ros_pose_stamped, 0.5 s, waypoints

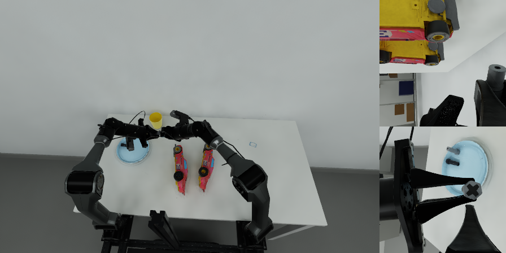R 359 99 237, 24 70 -67, 18 -71 -68, 37. L 373 153 216, 28 -71 -65, 95 30 9, 14. Camera -134 -39 1023, 57 3 -82, 5 -100 -1
right_pose: {position: {x: 0.3587, y: 0.0986, z: 0.2369}, orientation: {x: -0.914, y: -0.040, z: -0.146, w: 0.377}}
right_gripper: {position: 0.0372}
left_pose: {position: {x: 0.3726, y: 0.1526, z: 0.2157}, orientation: {x: 0.551, y: 0.720, z: -0.216, w: 0.362}}
left_gripper: {position: 0.0137}

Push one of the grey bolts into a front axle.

right_pose: {position: {x: 0.3702, y: 0.1076, z: 0.2521}, orientation: {x: -0.901, y: -0.030, z: -0.164, w: 0.400}}
right_gripper: {position: 0.0378}
left_pose: {position: {x: 0.3725, y: 0.1527, z: 0.2157}, orientation: {x: 0.551, y: 0.720, z: -0.216, w: 0.362}}
left_gripper: {position: 0.0000}
